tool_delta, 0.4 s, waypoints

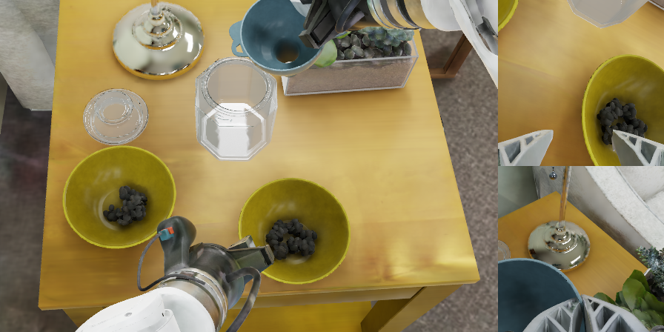R 96 573 503, -50 69 51, 61 -13 78, 5. L 19 744 247, 25 77 59, 86 -46 24, 41. Camera 835, 5 89 44, 100 -6 0

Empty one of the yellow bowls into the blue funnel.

R516485514500505515495 L500502500500500499499
